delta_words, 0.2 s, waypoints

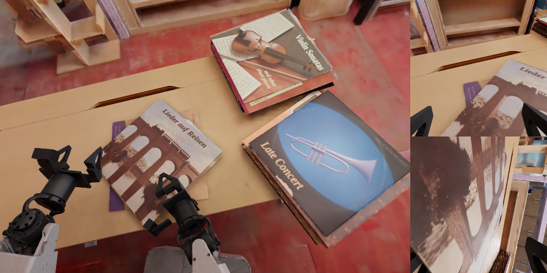R -168 659 131, -49 45 74, -25 -89 38, 89. L -382 552 206, 10 36 93, 99 1 -11, 89. Camera 725, -10 92 39, 99 10 0

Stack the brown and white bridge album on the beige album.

R right 12 down 4 near 22 tipnear 3 tipright 2 open 1 L right 0 tipaway 0 close 1
